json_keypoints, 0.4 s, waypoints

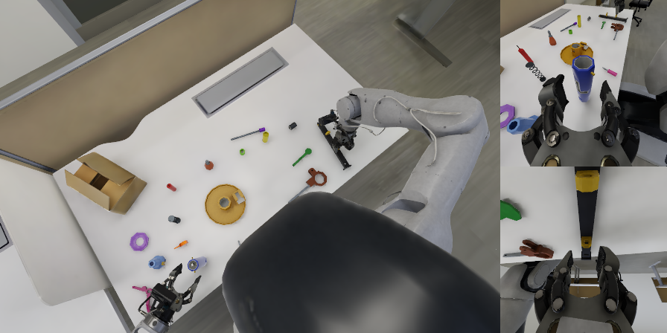R 257 -517 53, -27 8 -96, -22 -98 -2, 45. L 233 235 133, 38 -89 -26, -92 -39 -1, 60. Camera 189 17 1007, 24 -18 -95, -61 -79 0
{"right": {"points": [289.1, -526.4, 168.3, 263.7, -485.2, 53.8, 249.4, -548.8, 52.6]}, "left": {"points": [187.7, 341.1, 165.1, 195.7, 218.9, 133.1, 269.8, 250.1, 133.5]}}

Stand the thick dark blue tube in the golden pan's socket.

{"right": {"points": [289.6, -526.6, 168.2, 264.3, -485.9, 53.6, 250.2, -548.6, 52.5]}, "left": {"points": [200.4, 313.9, 154.7, 209.0, 191.9, 122.8, 282.1, 222.7, 123.2]}}
